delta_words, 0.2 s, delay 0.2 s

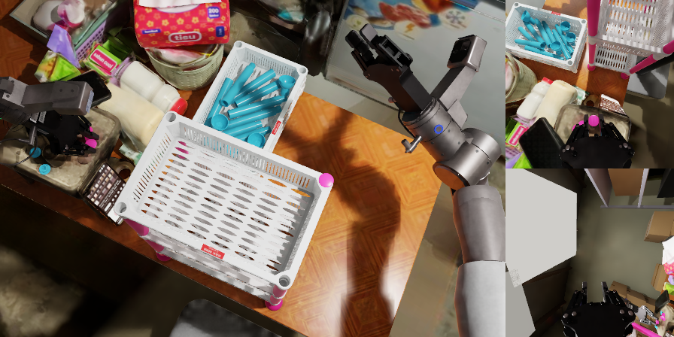R 153 578 404, -69 -49 54, -33 87 37, 29. L -298 817 343, 49 87 -5, -11 0 -99, 19. Camera 1018, 0 94 34, 100 0 0

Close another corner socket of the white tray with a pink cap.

R right 0 tipaway 0 open 1 L right 16 up 40 away 18 tipaway 1 ccw 3 tipleft 3 close 19
